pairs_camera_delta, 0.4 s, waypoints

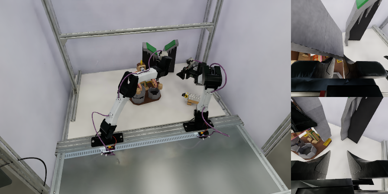R 271 -192 1421, -72 -41 56, 69 -50 52, 55. L 103 -228 1396, -10 -49 87, 99 1 12, 24. Camera 999, 0 -73 -69

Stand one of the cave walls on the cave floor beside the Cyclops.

R: position x=+0 y=+0 z=+0 rotation rx=+0.0 ry=-0.1 rz=+0.0 grip=+1 | L: position x=-8 y=+17 z=+17 rotation rx=-2.0 ry=-5.1 rz=-6.5 grip=-24
